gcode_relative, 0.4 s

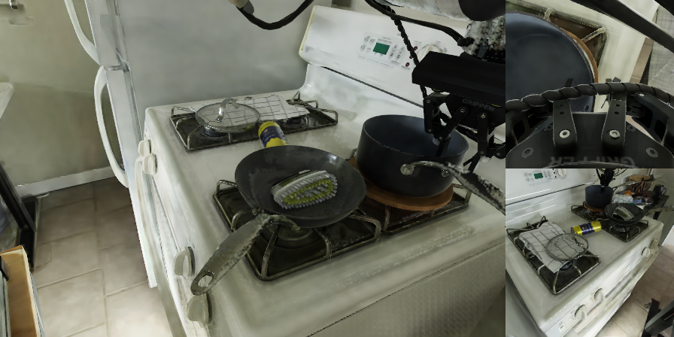R 743 -229 117, 17 2 -98, 7 -100 -1, 45. Camera 234 -372 351, 51 68 -53, 81 -59 3

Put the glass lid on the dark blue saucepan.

G91 G1 X-0.9 Y-0.7 Z-1.1 A-0.1 B0.1 C0.0 S44.2
